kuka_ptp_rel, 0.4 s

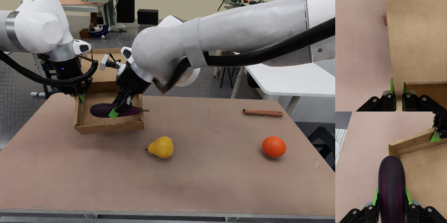R joints 17 21 36 -101 25 142 -64, 421 201 173, -9 61 -79, 99 14 -1, 43. L joints -13 -8 7 -127 -2 122 -11, 509 355 152, 4 -3 -100, 15 -99 4, 12. Camera -64 33 559, 78 -2 -62, 1 -100 4

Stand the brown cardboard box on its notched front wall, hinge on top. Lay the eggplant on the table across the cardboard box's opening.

R: PTP_REL {A1 -5.32, A2 -5.45, A3 1.61, A4 -8.09, A5 6.61, A6 1.17, A7 -6.47}
R: GRIP(3.2)
L: PTP_REL {A1 -1.48, A2 -3.14, A3 -3.95, A4 -5.38, A5 4.55, A6 14.28, A7 -6.12}
L: GRIP(0.1)
